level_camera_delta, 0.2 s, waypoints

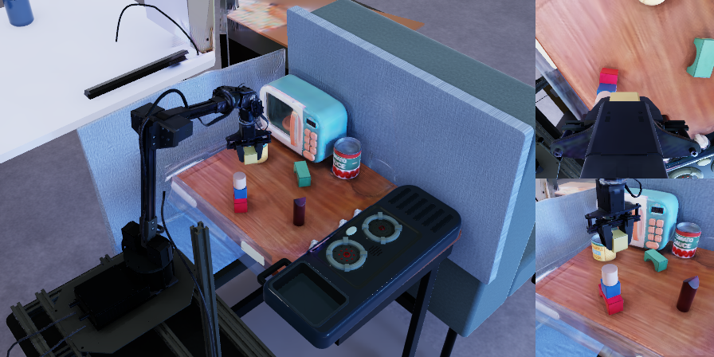R -47 928 1106, 1 100 0, 98 -1 22, 30. Camera 1058, 0 67 74, 100 1 0

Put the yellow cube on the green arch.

R537514512500504501470
